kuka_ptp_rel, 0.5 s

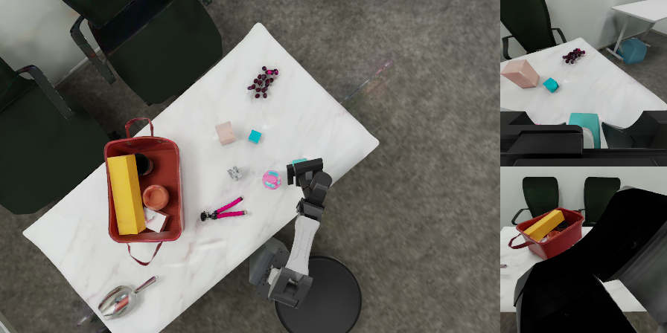R joints -82 93 59 -9 -26 -21, 119 -402 107, 53 -60 -60, -76 -65 -1, 72. Camera 238 -241 1545, 3 -5 -100, -88 -48 0

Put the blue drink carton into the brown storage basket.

PTP_REL {A1 -0.03, A2 0.04, A3 0.08, A4 -0.16, A5 0.09, A6 -0.01}
GRIP(32.4)
